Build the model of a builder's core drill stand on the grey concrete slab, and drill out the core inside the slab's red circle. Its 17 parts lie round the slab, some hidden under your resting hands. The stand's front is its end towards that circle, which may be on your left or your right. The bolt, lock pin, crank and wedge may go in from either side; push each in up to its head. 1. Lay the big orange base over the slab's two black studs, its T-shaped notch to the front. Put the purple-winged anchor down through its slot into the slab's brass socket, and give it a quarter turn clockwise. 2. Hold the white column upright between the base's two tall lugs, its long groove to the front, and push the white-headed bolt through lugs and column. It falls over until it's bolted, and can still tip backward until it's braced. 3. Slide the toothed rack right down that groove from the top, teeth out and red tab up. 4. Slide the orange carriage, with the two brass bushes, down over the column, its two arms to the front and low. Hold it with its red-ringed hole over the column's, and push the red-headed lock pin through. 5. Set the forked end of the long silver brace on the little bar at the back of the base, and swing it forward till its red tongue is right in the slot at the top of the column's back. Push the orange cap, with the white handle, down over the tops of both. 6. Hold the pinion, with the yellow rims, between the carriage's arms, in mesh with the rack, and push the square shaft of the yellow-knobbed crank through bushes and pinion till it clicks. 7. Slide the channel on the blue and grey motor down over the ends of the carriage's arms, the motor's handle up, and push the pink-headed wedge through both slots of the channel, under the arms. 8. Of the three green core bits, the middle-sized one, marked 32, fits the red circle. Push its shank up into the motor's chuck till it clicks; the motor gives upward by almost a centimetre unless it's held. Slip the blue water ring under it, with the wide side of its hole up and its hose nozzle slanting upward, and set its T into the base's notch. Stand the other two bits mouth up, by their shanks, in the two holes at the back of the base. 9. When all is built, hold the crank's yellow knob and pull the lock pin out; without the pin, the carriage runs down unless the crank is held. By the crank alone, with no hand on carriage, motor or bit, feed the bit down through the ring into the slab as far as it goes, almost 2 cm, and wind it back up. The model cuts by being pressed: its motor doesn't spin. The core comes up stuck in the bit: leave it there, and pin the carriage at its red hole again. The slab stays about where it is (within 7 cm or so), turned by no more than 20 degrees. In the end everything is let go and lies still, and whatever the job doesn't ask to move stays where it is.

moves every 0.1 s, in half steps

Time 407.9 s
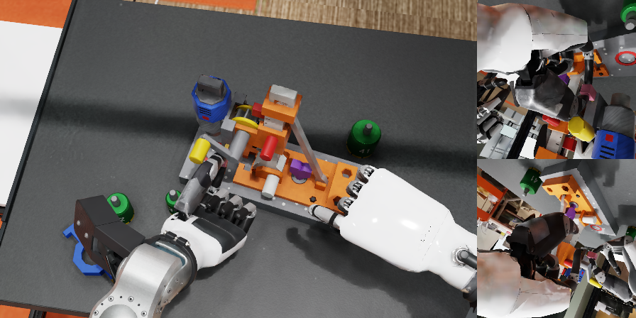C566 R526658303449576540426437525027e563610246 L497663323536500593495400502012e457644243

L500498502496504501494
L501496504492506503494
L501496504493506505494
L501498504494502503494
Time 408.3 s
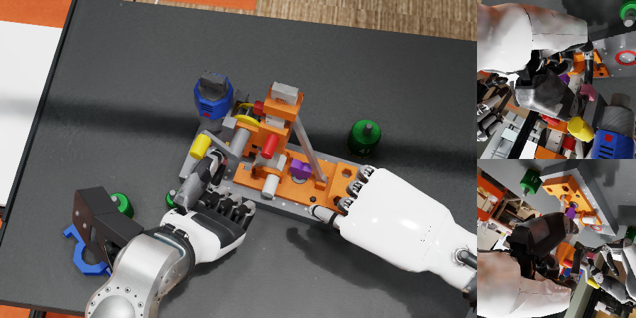C566 R526658303449576540426437525027e563610246 L497662324538503593497400505012e456644245

L503498506
L504498510
L503498508e514500500
L503500504e512500496
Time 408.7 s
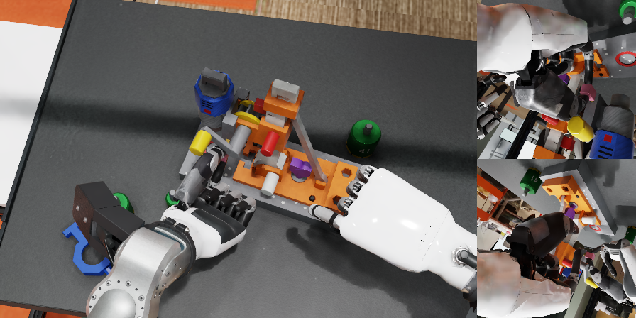C566 R526658303449576540426437525027e563610246 L497662325537505593497400507012e457643246

hold
L504498501
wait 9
L502500502502504502494
hold
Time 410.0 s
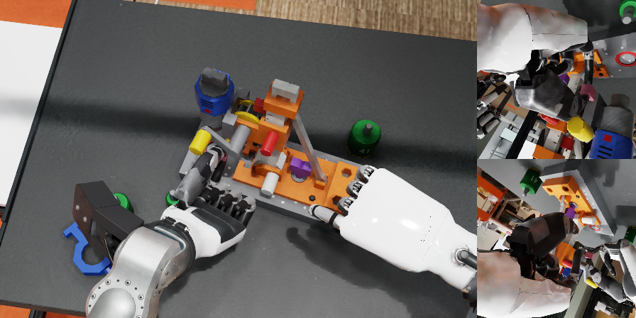C566 R526658303449576540426437525028e563610246 L497662325538505592497400506012e458643246

hold
hold
L500500502502504502494
hold
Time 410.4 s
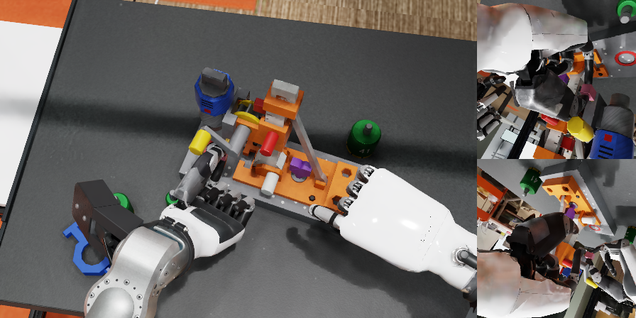C566 R526658303449576540426437525028e563610246 L497662325539504592498400506012e458643246

L500500502e508500499
L498500502500504502494e510500498
hold
hold
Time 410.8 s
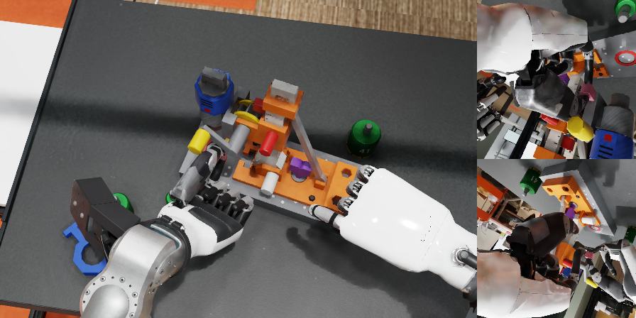C566 R526658303449576540426437525028e563610246 L497662326540504592497400506012e458643245

hold
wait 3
L500500500498500502494
L500498500497500505494
L500498500497502505494
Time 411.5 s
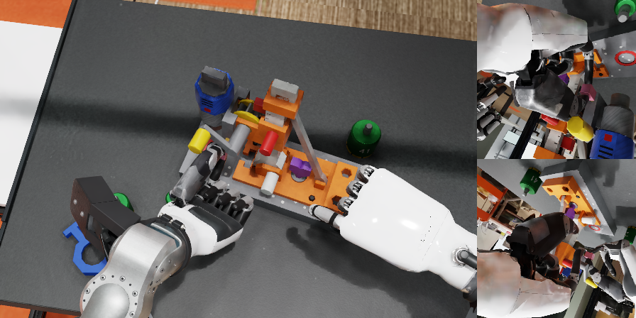C566 R526658303449576540426437525028e563610246 L497662326540505591498400506012e459643246

L500498500497502505494
L500498500496502503494
hold
hold
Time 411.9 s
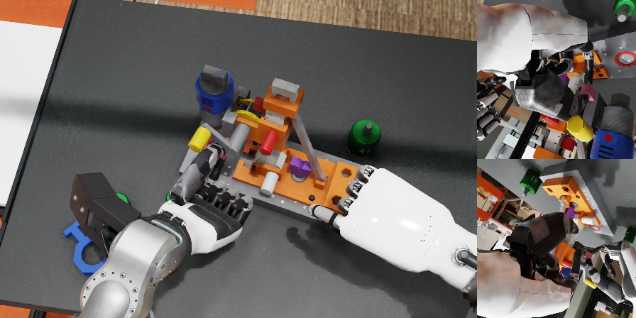C566 R526658303449576540426437525028e563610246 L497662326541507591499400508012e459643246

hold
hold
L500498502
L501498504500500500494
L501496506
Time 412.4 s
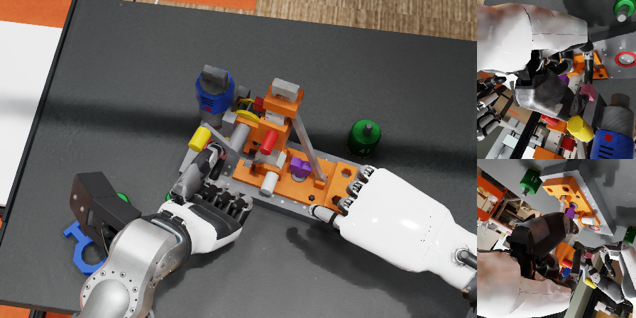C566 R526658303449576540426437525028e563610246 L497662326541507591500400508012e459643247

L503496508
L503496508502500498494
L503496508
L503496506
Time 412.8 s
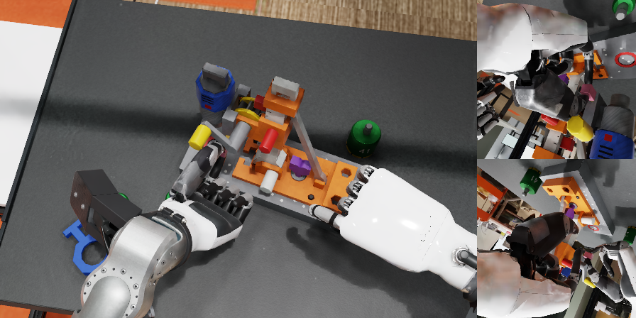C566 R526658303449576540426437525028e563610246 L497662326541507591499400508012e459643247

L503496506
L503496504
L503496504
L503496504
L503496504
L505496503
L503496504
L503496504
L505496503
L502496502
L502496502
L504496501
L502496502
L502496502499500496494
L502496502
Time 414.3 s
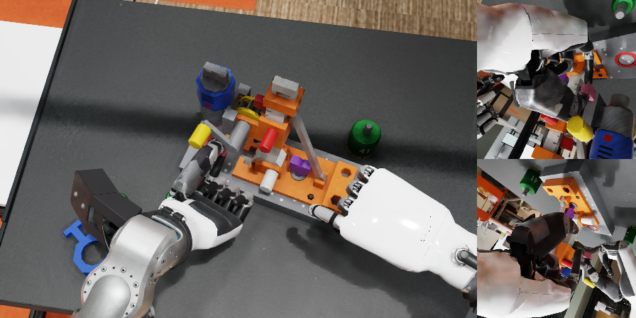C566 R526658303449576540426437525028e563610246 L497662327540507591498400508012e459643247

L502496502499500492494
L502494502499500492494
L503494504498500490494
L504494501499500492494
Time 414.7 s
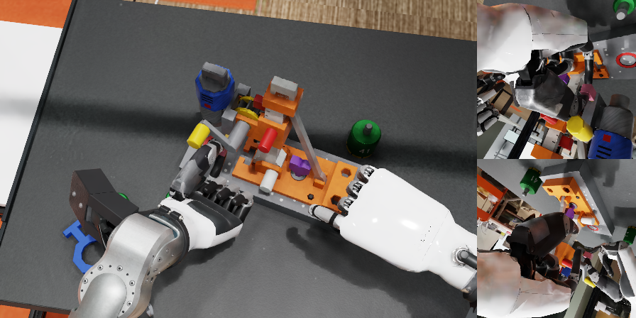C566 R526658303449576540426437525028e563610246 L497662327540507591496401509012e459643247

L504494501
L504494501
L504494501
L504494501
L504494501
L504494501
L504494501
L504494501
L504494501
L504494501
L504494501
L504494501
L504494501502500500494
L504494501505500503494
L504494501507502507494
L502494502510502509494
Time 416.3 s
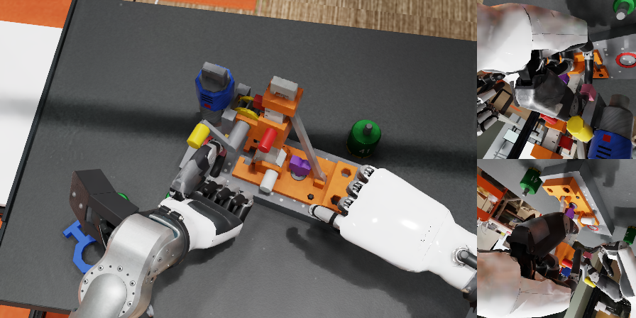C566 R526658303449576540426437525028e563610246 L497662327540507591497400509012e459643247

L504496501510502509494
L502496502510502509494
L502496502508504511494
L502494502508504511494
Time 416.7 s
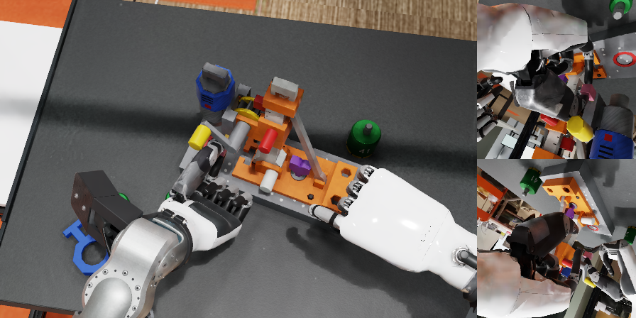C566 R526658303449576540426437525028e563610246 L497662327540506591501400506012e459643247

L502496502507502507494
L502496502505502505494
L502494502
L502496502
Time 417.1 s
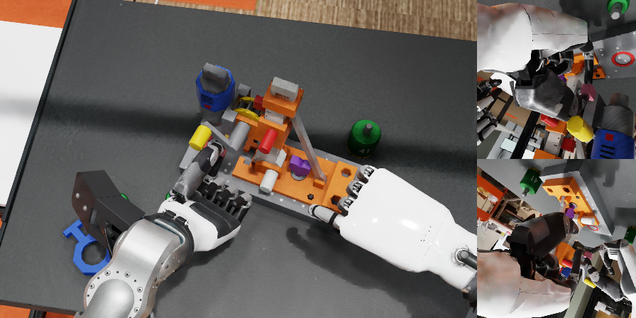C566 R526658303449576540426437525028e563610246 L497662327541505591503400505012e459643247

L502496502
L504494501
L504496501
L502494502
L502494502
L502494502
L504496501
L502496502
L502494502
L502496500502502500494
L500498498500502498494
L498500498497502496494
L495502497
L497502496498502498514
L497500496498500498511
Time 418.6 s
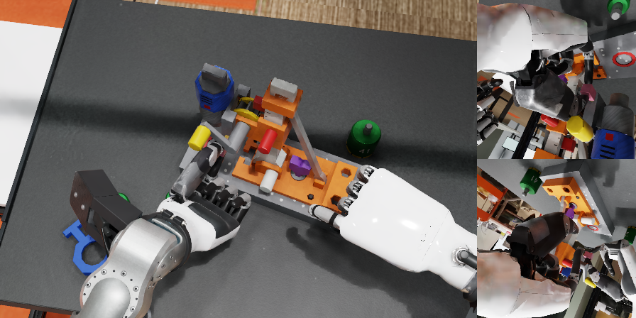C566 R526658303449576540426437525028e563610246 L497662327542505591502400505013e458643247

L497502496498500500507
hold
hold
hold
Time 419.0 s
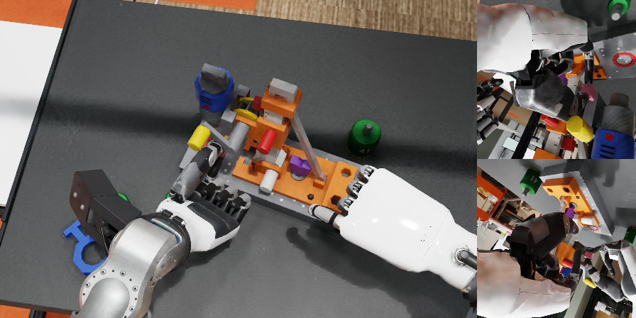C566 R526658303449576540426437525028e563610246 L497662327542506591502400506013e458643247

L498502498498500500506
L498500498500500500506
L500500498
hold
